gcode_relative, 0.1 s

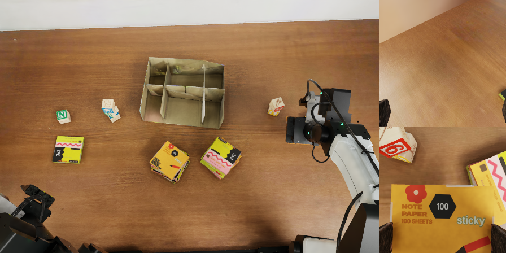R 333 -295 86, 41 -3 -91, -8 -100 0, 77. L 135 429 175, 52 70 -50, 80 -60 0, 100. Camera 32 33 899, 37 -2 -93, -3 -100 1

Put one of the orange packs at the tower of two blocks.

T1 G91 G1 X0.1 Y12.8 Z-15.2 A-0.2 B-0.2 C-5.9 S66.4
